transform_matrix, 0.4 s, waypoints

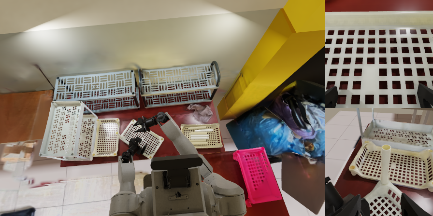R 455 214 218, -17 92 -35, 98 18 -2, 42. L 400 198 29, 61 -46 -64, -61 -79 -2, 87. Camera 80 45 1431, 39 -2 -92, -8 -100 -1
right matrix: -0.048 0.984 -0.174 0.455 0.352 0.180 0.919 0.214 0.935 -0.017 -0.354 0.218; gripper: 0.042
left matrix: 0.500 -0.611 0.614 0.400 -0.404 -0.791 -0.460 0.198 0.766 -0.018 -0.642 0.029; gripper: 0.087

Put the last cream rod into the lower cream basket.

right matrix: -0.050 0.983 -0.175 0.451 0.355 0.182 0.917 0.311 0.933 -0.016 -0.358 0.177; gripper: 0.044
left matrix: 0.527 -0.604 0.598 0.394 -0.404 -0.797 -0.449 0.200 0.748 -0.005 -0.664 0.018; gripper: 0.088
